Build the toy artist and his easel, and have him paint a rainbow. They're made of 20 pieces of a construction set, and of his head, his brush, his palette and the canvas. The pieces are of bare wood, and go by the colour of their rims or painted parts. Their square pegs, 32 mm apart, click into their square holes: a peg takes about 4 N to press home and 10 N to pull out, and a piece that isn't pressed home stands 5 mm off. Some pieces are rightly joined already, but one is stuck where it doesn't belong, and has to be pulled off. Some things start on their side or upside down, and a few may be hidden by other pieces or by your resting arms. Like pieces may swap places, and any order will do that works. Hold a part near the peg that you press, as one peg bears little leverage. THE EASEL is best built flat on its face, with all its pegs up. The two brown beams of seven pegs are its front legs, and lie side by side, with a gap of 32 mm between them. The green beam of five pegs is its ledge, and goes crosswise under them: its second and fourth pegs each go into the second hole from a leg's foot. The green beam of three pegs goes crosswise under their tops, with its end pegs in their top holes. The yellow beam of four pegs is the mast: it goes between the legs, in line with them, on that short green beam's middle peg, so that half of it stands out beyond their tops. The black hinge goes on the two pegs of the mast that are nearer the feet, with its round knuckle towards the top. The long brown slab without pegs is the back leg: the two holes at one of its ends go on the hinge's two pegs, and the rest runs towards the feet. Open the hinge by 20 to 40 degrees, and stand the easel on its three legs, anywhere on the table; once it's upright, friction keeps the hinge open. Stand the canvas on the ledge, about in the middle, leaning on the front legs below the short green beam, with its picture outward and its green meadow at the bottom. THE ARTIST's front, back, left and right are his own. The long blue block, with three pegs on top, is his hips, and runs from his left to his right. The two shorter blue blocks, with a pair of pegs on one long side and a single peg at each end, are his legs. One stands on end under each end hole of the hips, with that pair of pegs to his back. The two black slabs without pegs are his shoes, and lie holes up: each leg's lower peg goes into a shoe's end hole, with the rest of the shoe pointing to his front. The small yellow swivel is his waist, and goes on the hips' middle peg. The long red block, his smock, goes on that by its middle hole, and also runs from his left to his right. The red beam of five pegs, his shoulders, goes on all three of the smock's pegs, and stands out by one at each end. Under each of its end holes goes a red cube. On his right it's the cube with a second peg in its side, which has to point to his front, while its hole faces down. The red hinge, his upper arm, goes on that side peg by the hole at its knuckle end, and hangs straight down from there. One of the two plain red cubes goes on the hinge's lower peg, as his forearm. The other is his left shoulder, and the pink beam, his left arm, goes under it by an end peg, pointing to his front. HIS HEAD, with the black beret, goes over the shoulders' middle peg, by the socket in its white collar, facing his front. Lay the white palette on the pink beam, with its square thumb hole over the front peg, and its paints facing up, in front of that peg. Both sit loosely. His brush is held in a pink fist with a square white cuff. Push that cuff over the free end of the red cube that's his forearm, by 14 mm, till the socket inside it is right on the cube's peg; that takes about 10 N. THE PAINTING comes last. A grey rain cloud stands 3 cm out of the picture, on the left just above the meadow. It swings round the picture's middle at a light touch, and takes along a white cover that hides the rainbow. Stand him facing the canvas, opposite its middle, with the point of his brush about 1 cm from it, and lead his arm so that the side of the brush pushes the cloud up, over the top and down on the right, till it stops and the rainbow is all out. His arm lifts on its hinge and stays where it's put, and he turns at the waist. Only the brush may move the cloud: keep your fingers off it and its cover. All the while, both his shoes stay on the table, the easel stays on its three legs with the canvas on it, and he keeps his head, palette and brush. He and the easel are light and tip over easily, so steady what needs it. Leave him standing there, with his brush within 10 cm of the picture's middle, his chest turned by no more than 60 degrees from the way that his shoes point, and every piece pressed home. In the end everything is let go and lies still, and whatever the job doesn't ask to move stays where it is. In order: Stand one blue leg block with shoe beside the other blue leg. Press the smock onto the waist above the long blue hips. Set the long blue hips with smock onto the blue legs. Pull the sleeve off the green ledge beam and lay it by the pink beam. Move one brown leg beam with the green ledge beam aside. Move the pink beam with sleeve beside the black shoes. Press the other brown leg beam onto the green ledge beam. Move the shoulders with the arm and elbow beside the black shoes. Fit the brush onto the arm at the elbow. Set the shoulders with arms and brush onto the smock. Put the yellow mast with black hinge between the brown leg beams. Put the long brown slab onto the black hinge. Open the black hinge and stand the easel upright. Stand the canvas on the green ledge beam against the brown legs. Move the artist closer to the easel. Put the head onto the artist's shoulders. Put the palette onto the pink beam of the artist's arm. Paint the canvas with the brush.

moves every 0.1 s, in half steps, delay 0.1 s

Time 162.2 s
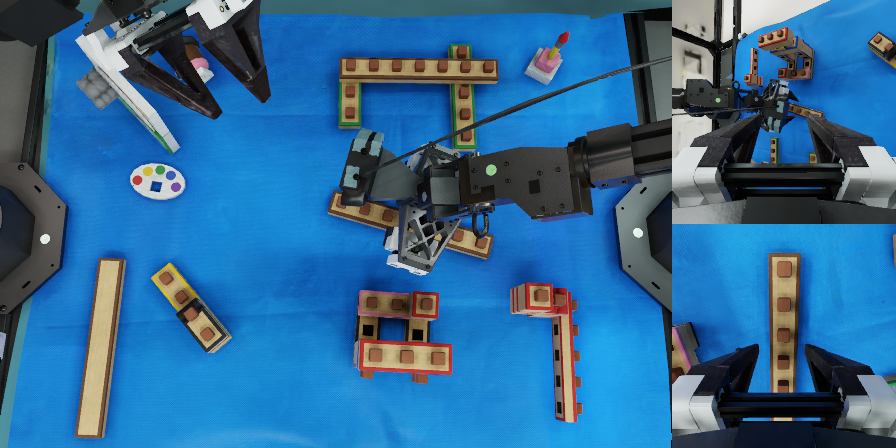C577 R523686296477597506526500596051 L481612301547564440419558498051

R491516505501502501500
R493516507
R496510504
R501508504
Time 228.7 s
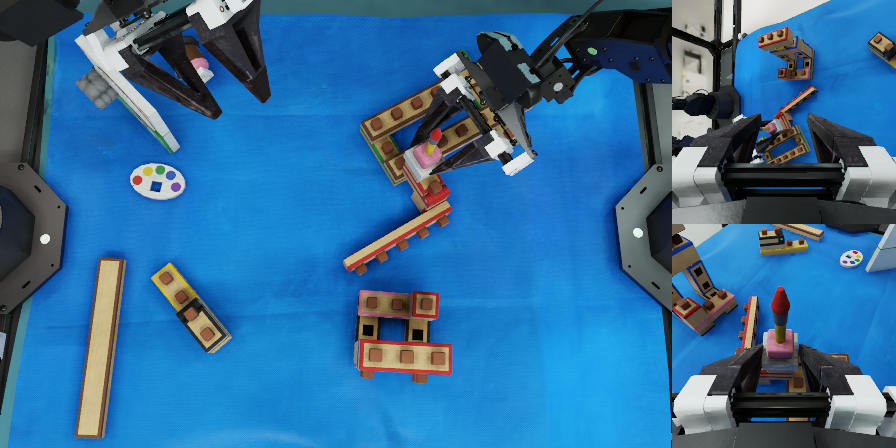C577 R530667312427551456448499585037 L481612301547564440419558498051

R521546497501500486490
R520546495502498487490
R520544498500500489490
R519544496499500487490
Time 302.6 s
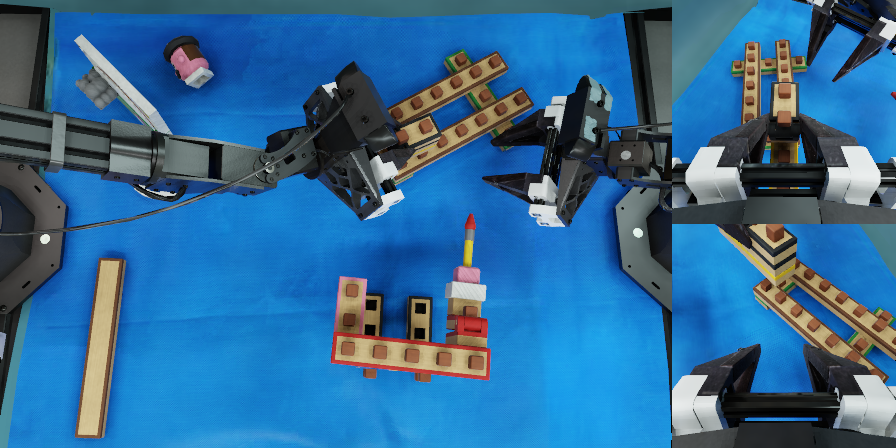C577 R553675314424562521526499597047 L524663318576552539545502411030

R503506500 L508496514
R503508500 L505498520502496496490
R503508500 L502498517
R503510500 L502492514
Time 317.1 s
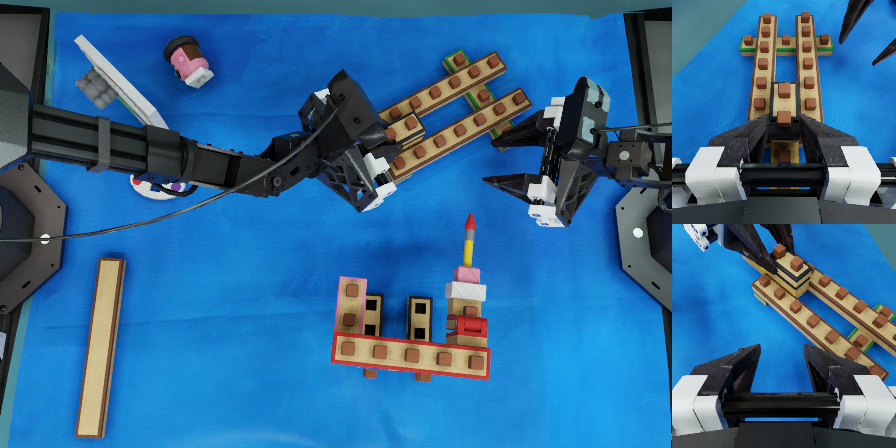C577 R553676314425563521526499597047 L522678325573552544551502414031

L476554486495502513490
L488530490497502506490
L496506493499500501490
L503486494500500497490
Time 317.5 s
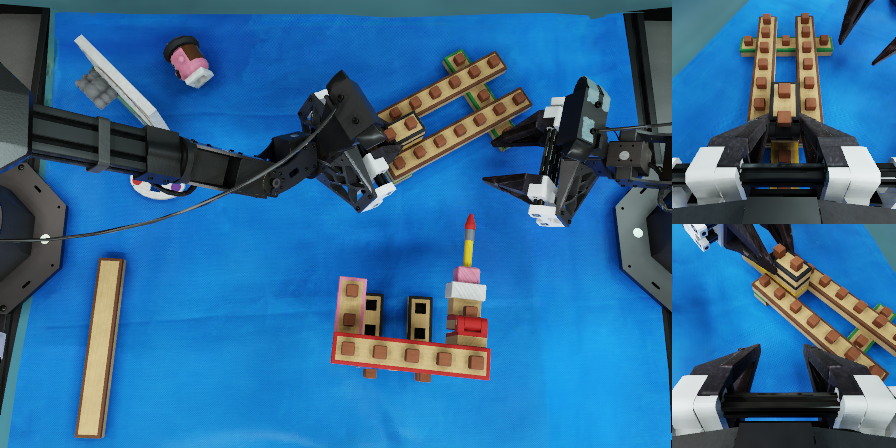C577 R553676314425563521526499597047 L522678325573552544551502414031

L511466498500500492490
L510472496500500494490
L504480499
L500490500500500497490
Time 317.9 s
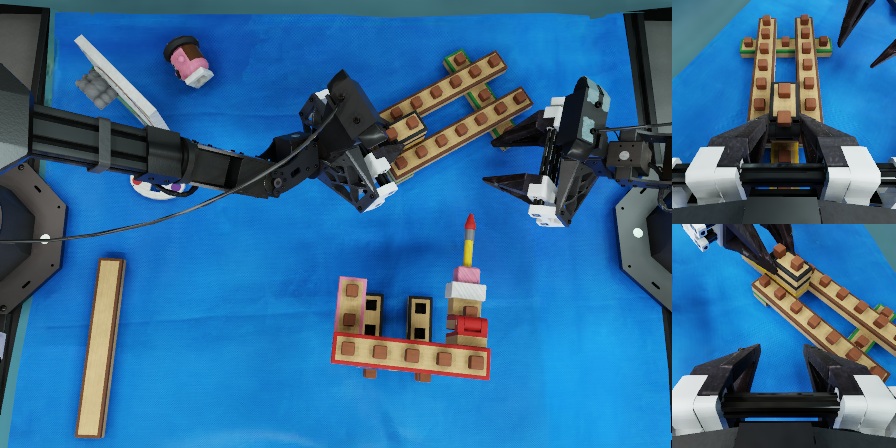C577 R553676314425563521526499597047 L523677325573551545551501414031

L496496504500500500490
L497494503
L496496501500500500518
L496496501500500500518
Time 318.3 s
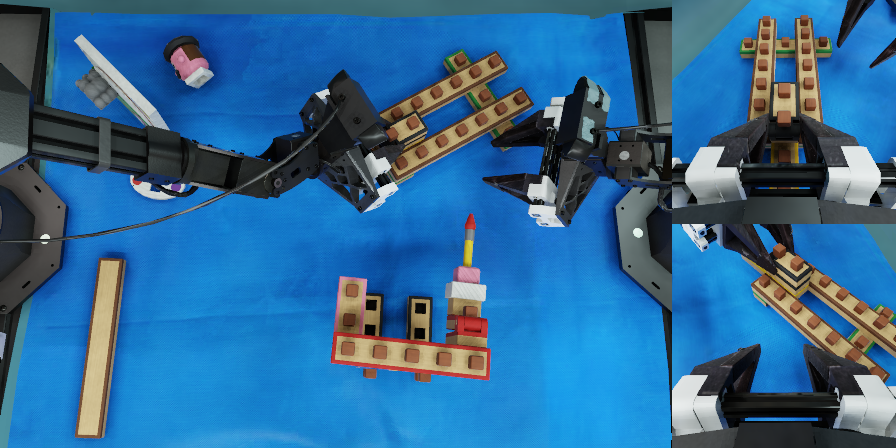C577 R553676314425563521526499597047 L523677325573551544551501414031

L499494501501500499515
L497496503
L496496501
L496496501
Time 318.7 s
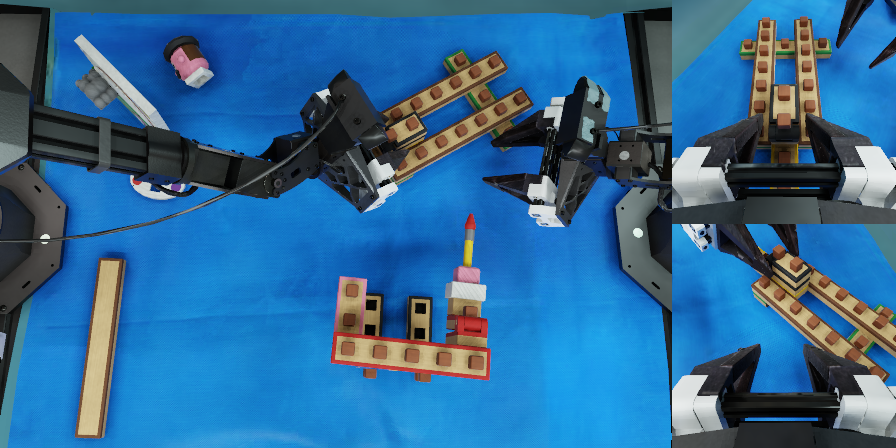C577 R553676314425563521526499597047 L523677325574551545551502414047

L496496501
L494498503
L496498501
L496498501
L496496501
L496498501
L496498501
L496496501
L496498501
L496498501
L496498501
L494498503
L496498501
L496496501
L497496500
L497496500
L497492497499500499500
L496488493497498497500
L486480488
L477476483501502499500
L468462475
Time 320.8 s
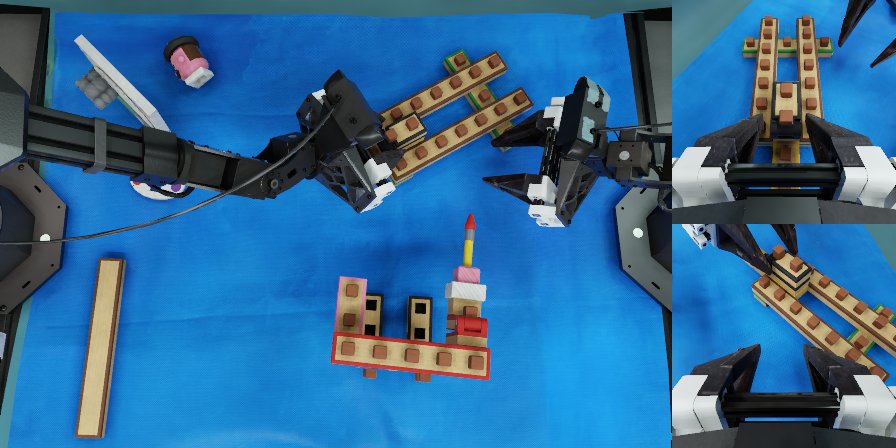C577 R553676314425563521526499597047 L521676325573551545552501414047

L460452472
L475418464496498493500
L490392460491492487500
L487412444484484482500
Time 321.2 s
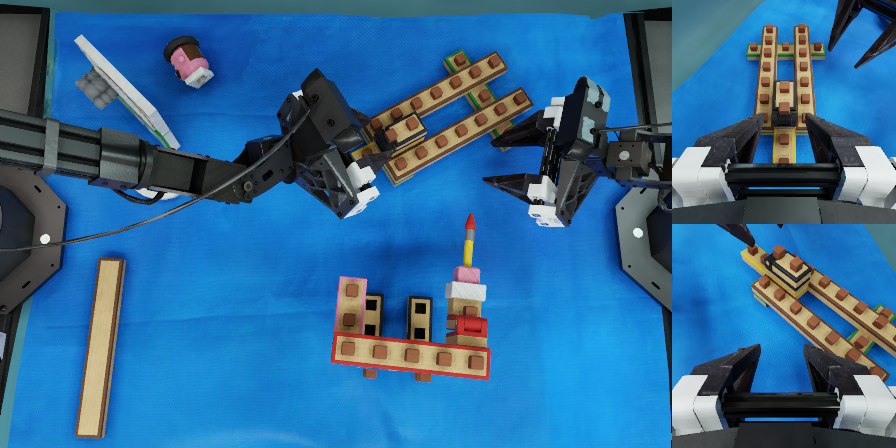C577 R553676314425563521526499597047 L516667320574550545552500415047

L482436430478480479500
L484460439481484482500
L477468440481484485500
L470470441479480486500
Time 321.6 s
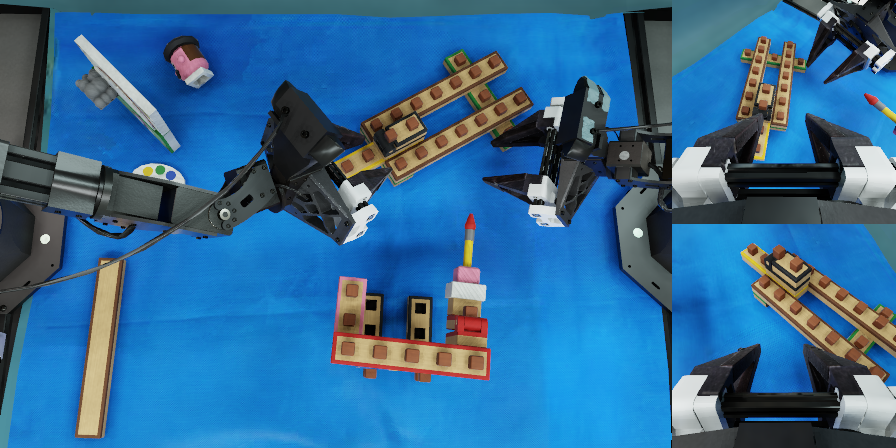C577 R553676314425563521526499597047 L514656310574547548560485422047

L472474447481484488500
L466480439481486491500
L459480437478482491500
L461484443482484492500
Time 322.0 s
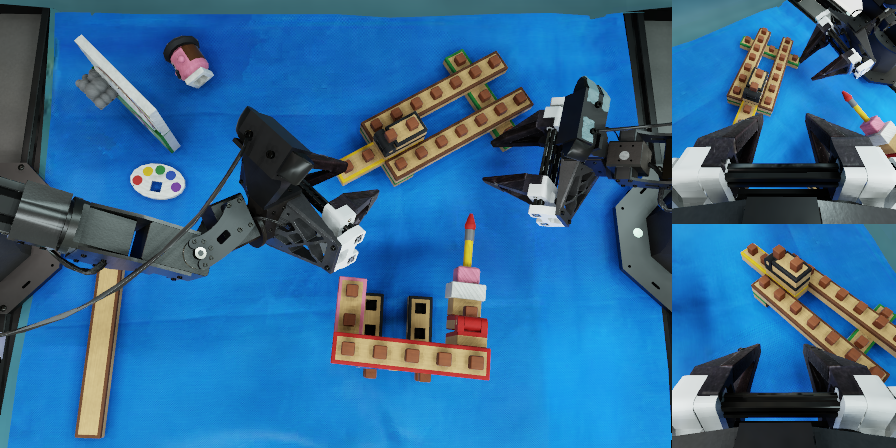C577 R553676314425563521526499597047 L508651301572547551567472432047

L459490437479484495500
L456494435478482496500
L459494437478484496500
L459500432480486499500
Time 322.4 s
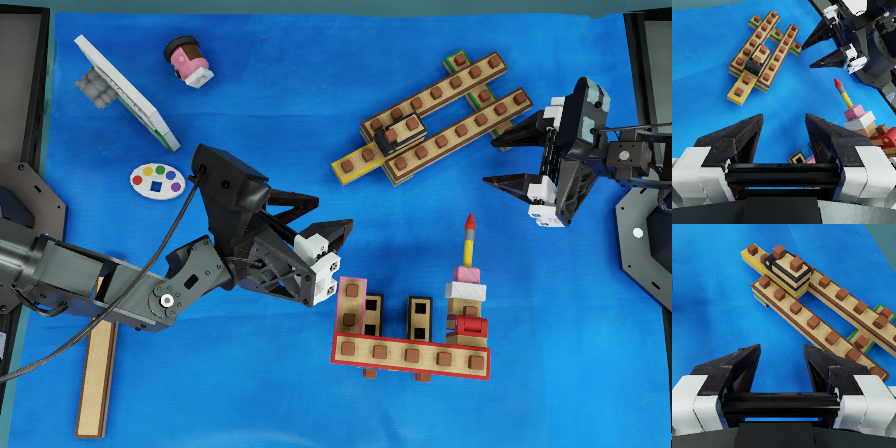C577 R553676314425563521526499597047 L500650291567552553574461445047

L456506435480484502500
L453508429481484504500
L471504451489490502500
L469508452490490504505
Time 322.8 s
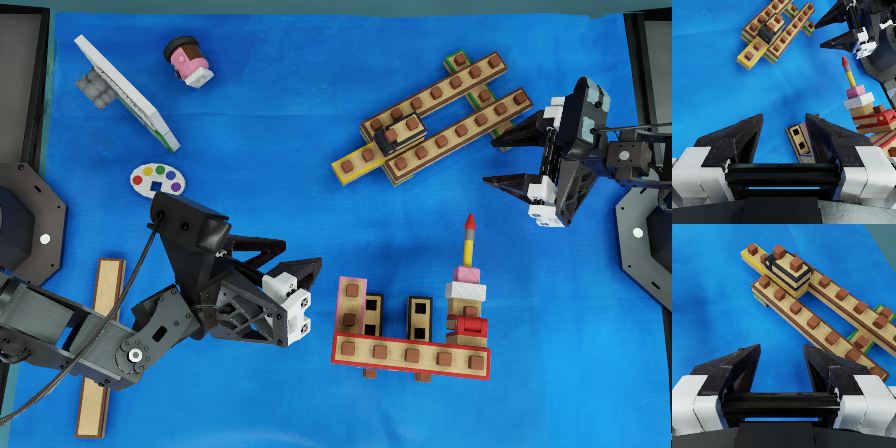C577 R553676314425563521526499597047 L492652280561559554579457457047

L462516450488488508505
L453524437487488509500
L468520451491494508500
L469522452494492511500
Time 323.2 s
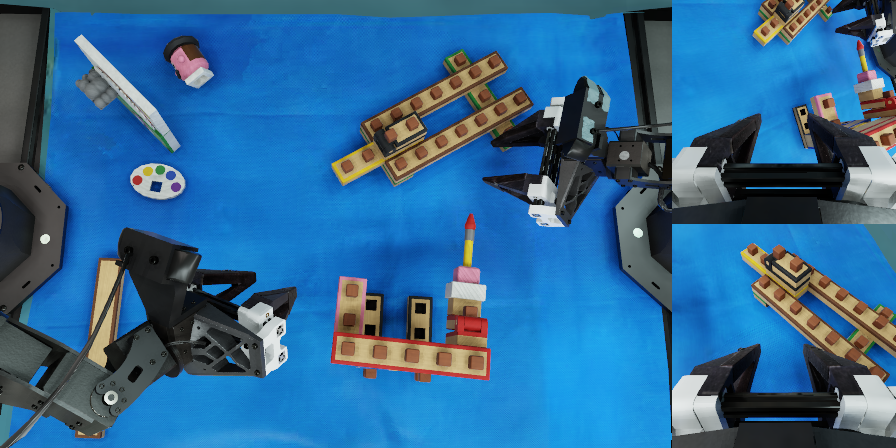C577 R553676314425563521526499597047 L484654272554564554584457467051

L462526450494490511500
L450530437494488514500
L467522452495494510500
L465524453497494511500
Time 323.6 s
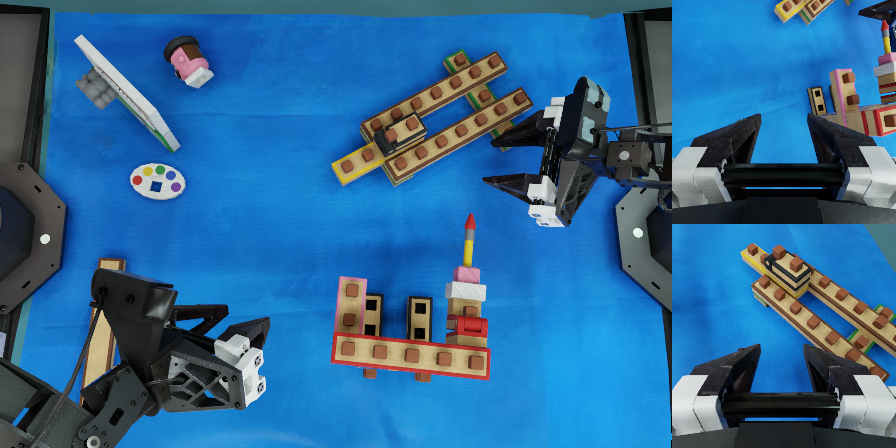C577 R553676314425563521526499597047 L477657264546570555589461474051

L458528452497492514500
L447532440498492515500
L464522455498496510500
L461524457500494511500
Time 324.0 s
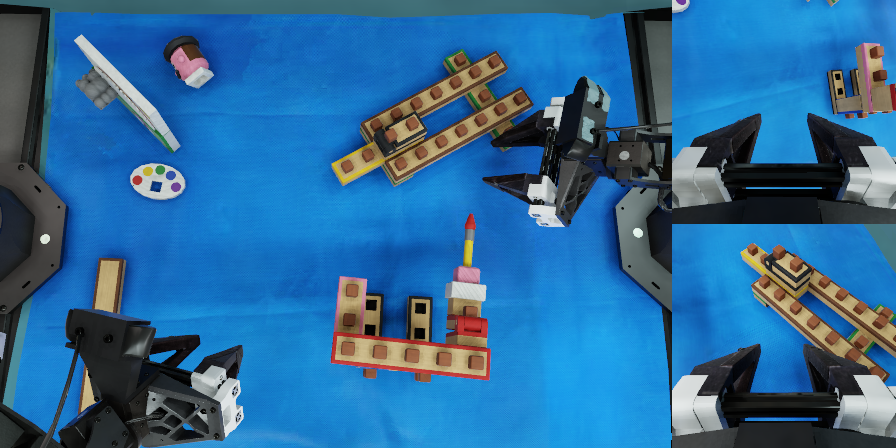C577 R553676314425563521526499597047 L469661257538574555592467480051

L456526456501492513500
L444532445502490517500
L458524457501496513500
L456524459504496513500
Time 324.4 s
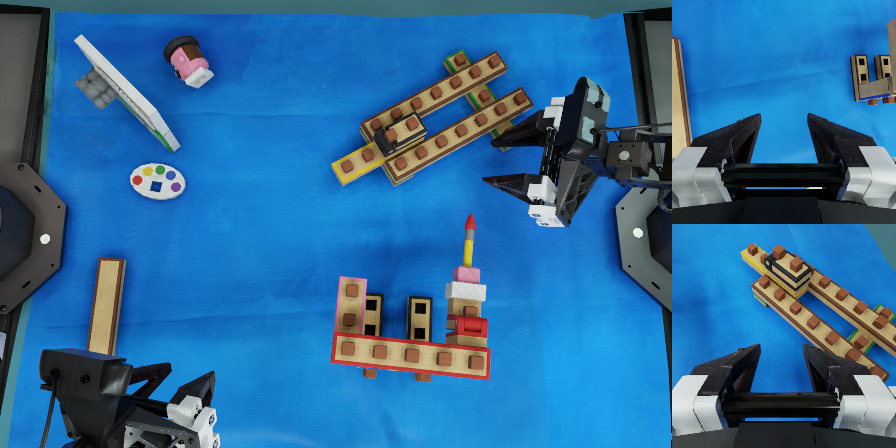C577 R553676314425563521526499597047 L460665250530576557595474485051

L449526460505492514500
L437528449505492517500
L453522461504496513500
L453520464504496513500
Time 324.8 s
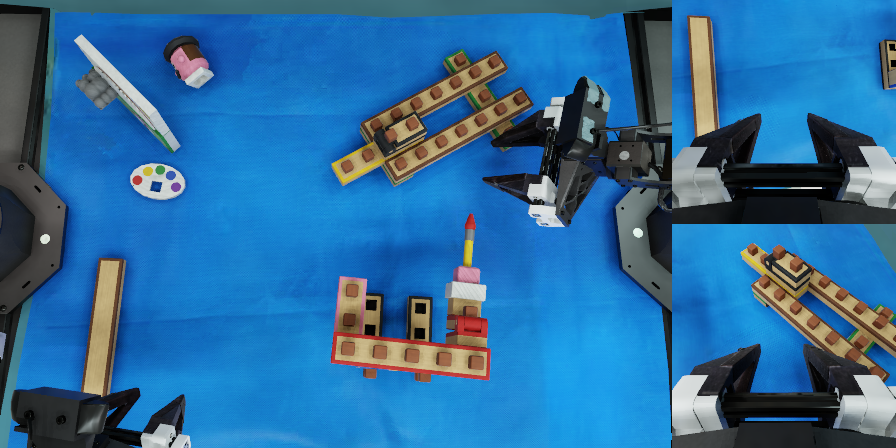C577 R553676314425563521526499597047 L451668243521577560598482488051

L445522467507494513500
L431524458509494516500
L449518465505498512500
L447516470507496513500
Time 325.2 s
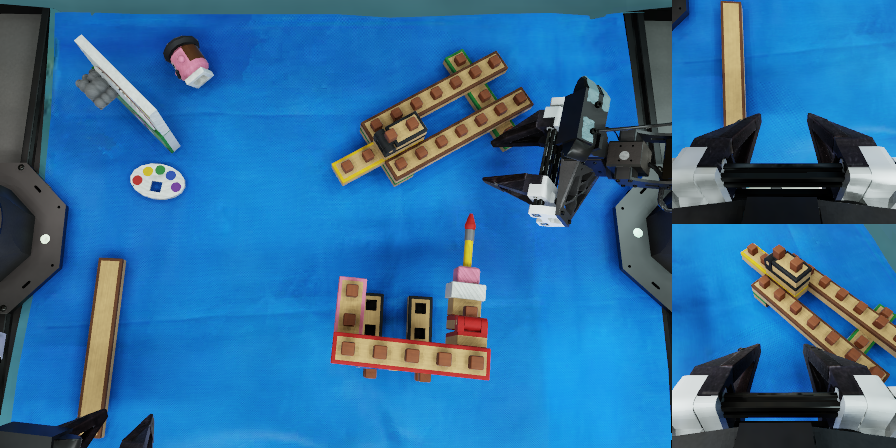C577 R553676314425563521526499597047 L442671237514576563599489491051

L442518469508494514500
L435518468511494515500
L446514471508498512500
L458520481505498509500
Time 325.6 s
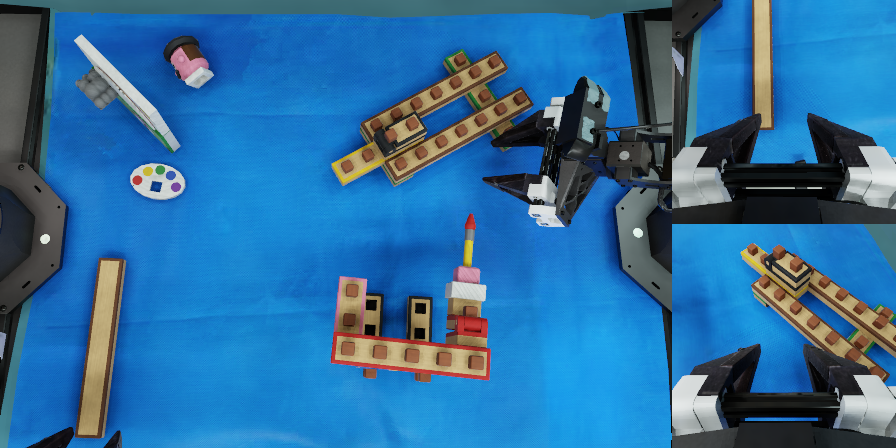C577 R553676314425563521526499597047 L432673233506574567600497494051

L469528490504498507500
L472530493505498506500
L478528493505498506500
L479524495504498504500
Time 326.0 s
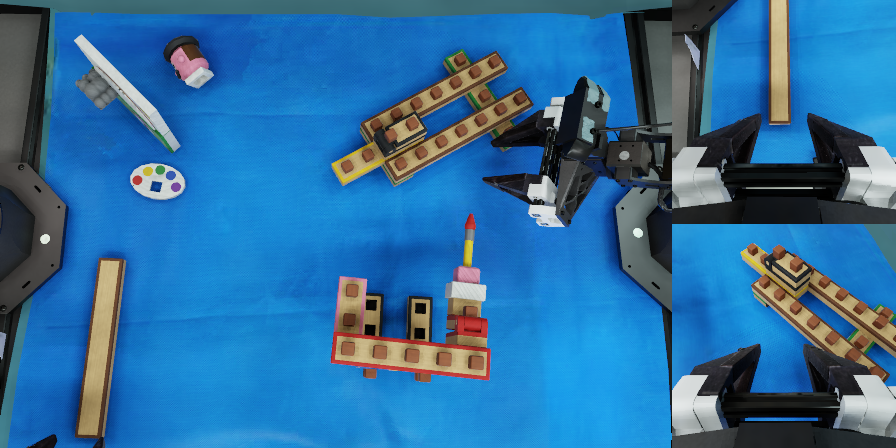C577 R553676314425563521526499597047 L427676231503572569600500496051

L489522500
L494522503
L497524506
L497524508
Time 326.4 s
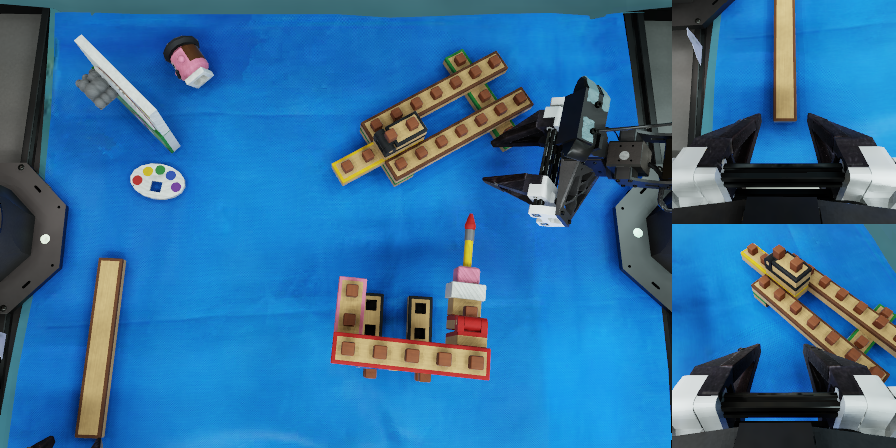C577 R553676314425563521526499597047 L426678230502572569600501497051

L497520508
L497516508
L497512508
L498510507
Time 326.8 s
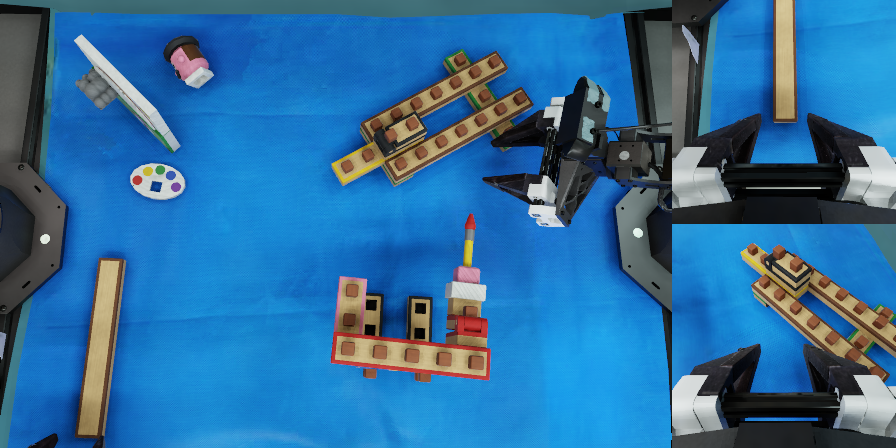C577 R553676314425563521526499597047 L426680231502572569600501496051

L497508506
L497508506
L497508506
L497508506
L497508506
L497508506
L497508506
L497506506
L497504503
hold
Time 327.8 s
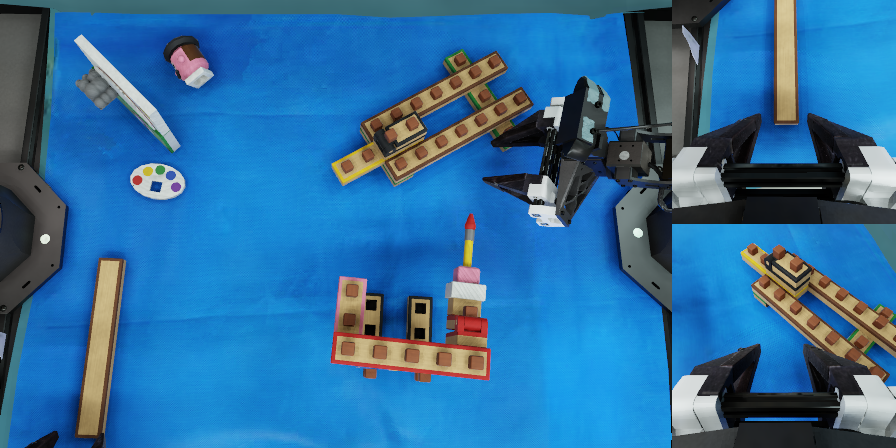C577 R553676314425563521526499597047 L426681231501571570600501496051

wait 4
L505514512
L509522519
L511520520501502501500
L508518520500500500500
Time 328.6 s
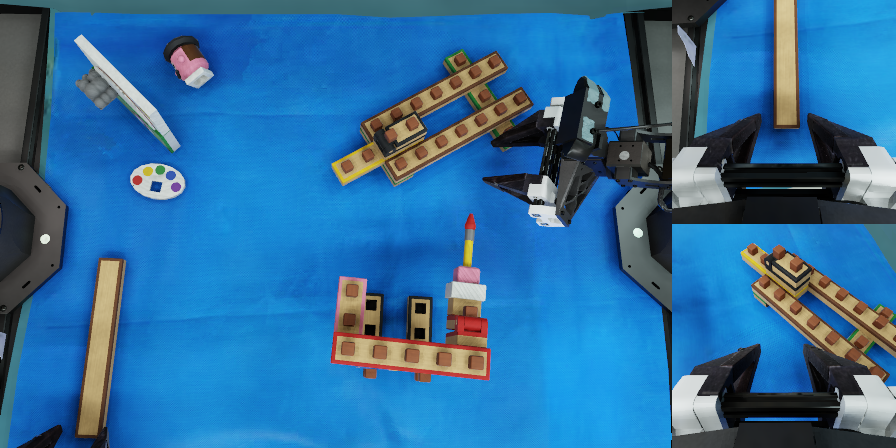C577 R553676314425563521526499597047 L426684233501571570600502496051

L505516517
L505514514
L502510511
L504508510
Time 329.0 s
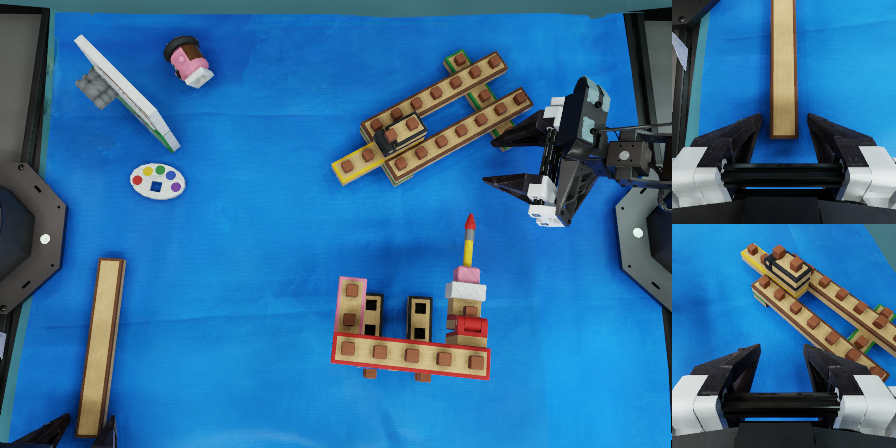C577 R553676314425563521526499597047 L426687236501571570600502496051

L504510513
L504510513
L504506510
L503502506
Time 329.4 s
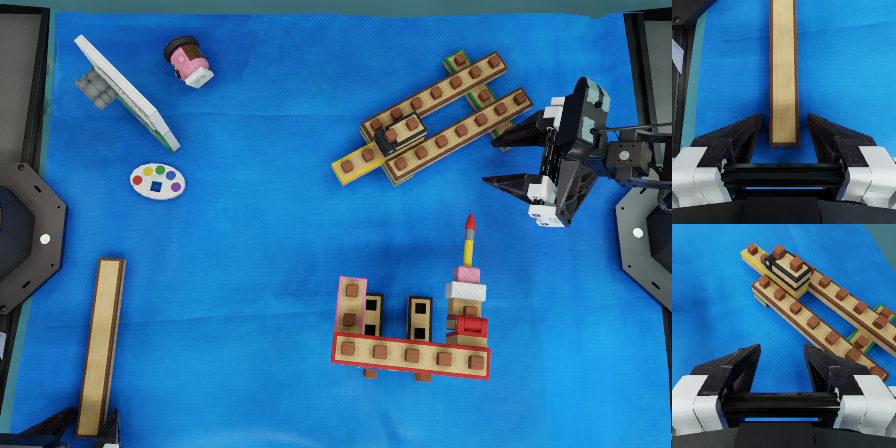C577 R553676314425563521526499597047 L427688238501571570600502496052

hold
L503496500500500500460
L501498501500500500460
L501496501500500500462
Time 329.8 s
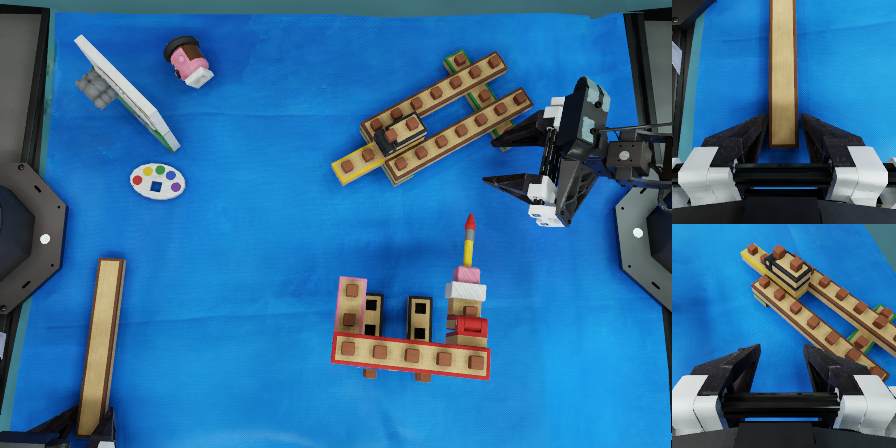C577 R553676314425563521526499597047 L427689238501571570600502496034

L500498500500500500470
L501498499500500500470
L500498500500500500470
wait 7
R488496487503496503500 L502472496
R477490475507490507500 L505448493496502498490
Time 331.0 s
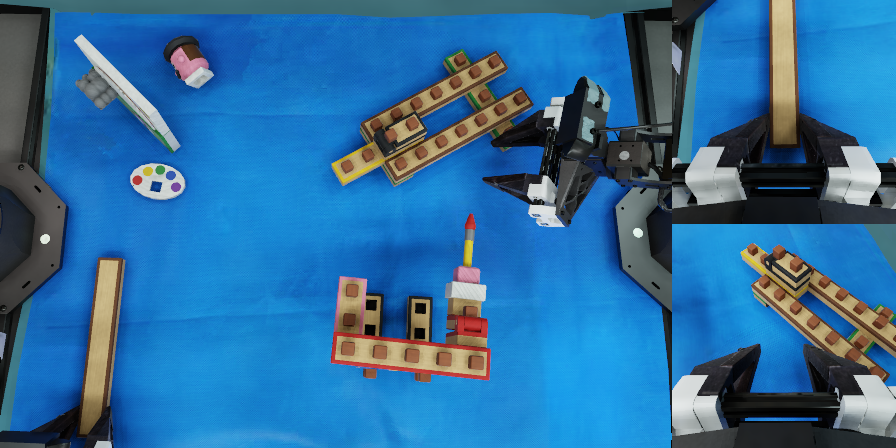C577 R553676314425563521526499597047 L427688238501571570600502497031

R466484463512488513500 L505426490
R460480463518490516500 L506420489493500498490
R468484475525498515500 L523422501486504502490
R479488486528504512500 L538428511477510505490
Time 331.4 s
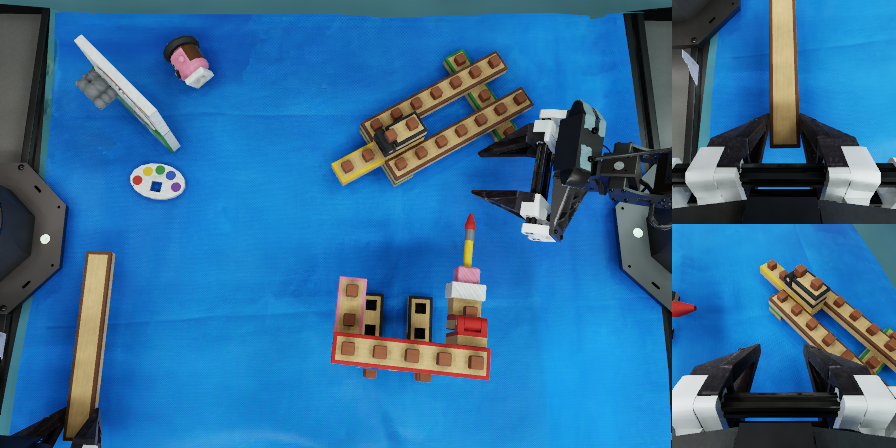C577 R548674308420555522519490598047 L427678239501572570600502496031

R490492495518506508500 L536450510480508502490
R500498503520508501500 L545464519479510501490
R507502507527510497500 L551470523473516503490
R504498502520506498500 L545476519476512500490
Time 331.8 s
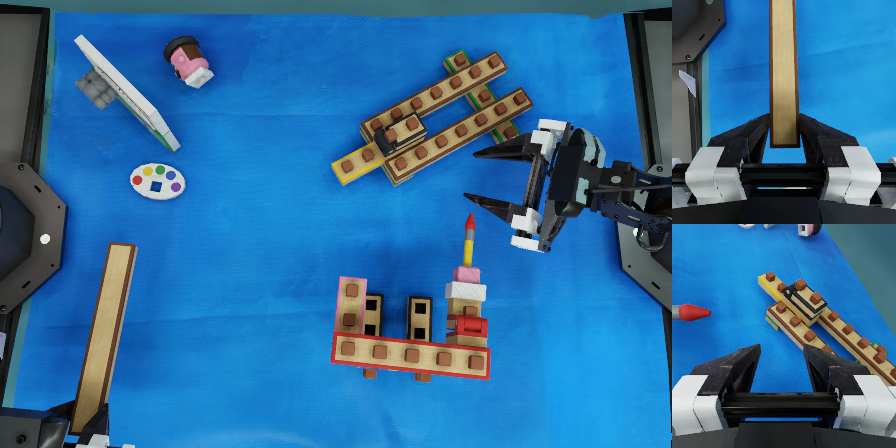C577 R546673308419549532523475594047 L434670241503580560599505489031

R510500502520506495500 L547472525476512498490
R514502509524510491500 L551468526475518496490
R513502505520506492500 L546470523479516495490
R514502503520506492500 L548468529481516491490
